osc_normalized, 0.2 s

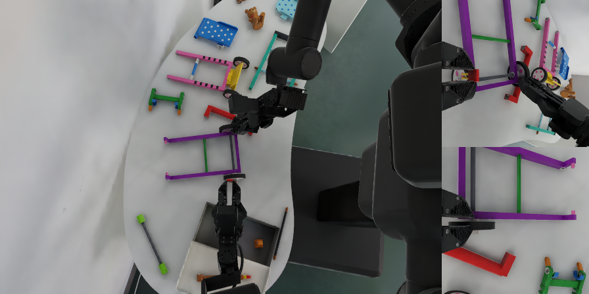R 345 -134 66, 46 14 -88, 30 -95 0, 12. L 322 63 99, 13 -82 -55, -98 -21 7, 17. Camera 329 160 963, 5 -23 -97, -98 -21 0

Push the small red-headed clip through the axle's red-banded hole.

[0.000, 0.000, 0.000, 0.000, 0.000, 0.000, 1.00, -0.038, -0.023, -0.019, -0.073, 0.066, 0.079, 1.00]
